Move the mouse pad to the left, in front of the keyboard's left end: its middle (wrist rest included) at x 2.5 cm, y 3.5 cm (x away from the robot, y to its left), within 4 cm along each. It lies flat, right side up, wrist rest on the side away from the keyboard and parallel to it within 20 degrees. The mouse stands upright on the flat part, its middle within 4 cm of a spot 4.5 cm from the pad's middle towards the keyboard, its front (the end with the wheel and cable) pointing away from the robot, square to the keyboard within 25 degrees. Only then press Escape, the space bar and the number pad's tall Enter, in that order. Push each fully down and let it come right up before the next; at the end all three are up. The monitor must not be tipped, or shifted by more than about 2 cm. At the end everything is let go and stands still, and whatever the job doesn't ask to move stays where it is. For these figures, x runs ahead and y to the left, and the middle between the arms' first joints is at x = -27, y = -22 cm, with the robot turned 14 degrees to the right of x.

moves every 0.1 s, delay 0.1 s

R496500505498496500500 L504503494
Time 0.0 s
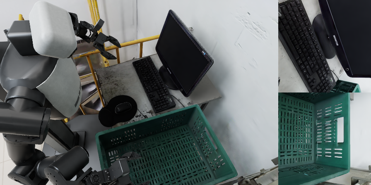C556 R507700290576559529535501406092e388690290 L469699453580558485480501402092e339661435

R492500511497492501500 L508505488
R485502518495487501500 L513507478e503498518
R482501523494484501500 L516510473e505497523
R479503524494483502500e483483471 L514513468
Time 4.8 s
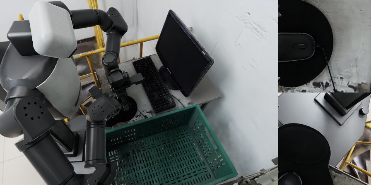C556 R452733362479596519566500575092e452669269 L473735385504600503541501409092e455650464

hold
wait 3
R498508504 L499510499499497500500
R496516508 L498520499499494500500
R494520506501500501494 L496526501501495501494
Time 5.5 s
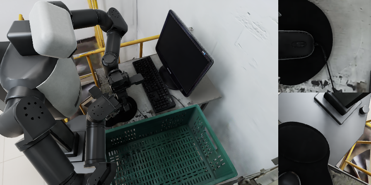C556 R451737364479596519566500575092e452670270 L474738384505600502545499411092e455651464

R496518504501500501494 L497523501501498501494e504503492
R498514500500500502491 L499517501500499500488e506498494
R498512501500500501488 L501509503501499499488
R500511500500501500488 L500505502501500500488
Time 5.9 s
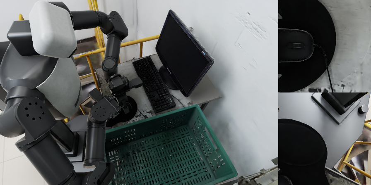C556 R450743365478595520566500575083e450672271 L473745384505600502547500412081e456653462

R499509500500500500489 L501504500500500500491
R499507500499500500494 L501504501500500500495
R500506500 L499503501e506493497
R500506500 L499503501e507492496
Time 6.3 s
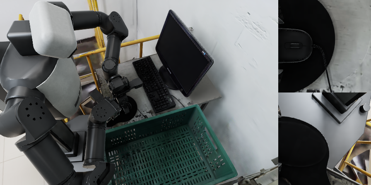C556 R450746366478595520566500575072e450673271 L472746384504600502547500412073e456652461

R500503500
R499503500
R499504500
R499505499
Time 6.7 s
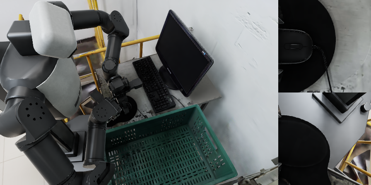C556 R450748366478596520566500575072e450673272 L473746384505600502546500411073e458650461

R499502500500500501494 L500500500500500500494e505495497
R499501500500500501494 L500500500500500500494e505495497
R500500500500500500490 L501499500501500500488
R500500499500500500492 L500500500500500500488
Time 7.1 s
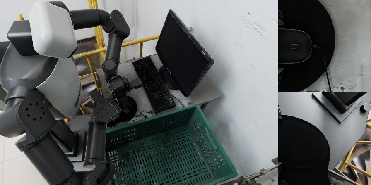C556 R450748366478595520566500575067e449674272 L473746384504600502547500412066e459649460

R499500499500500500494 L500500500500500500488
R499501498 L500500501500500500488
R498501498 L500500501500500500488
R498501498 L500500501500500500488
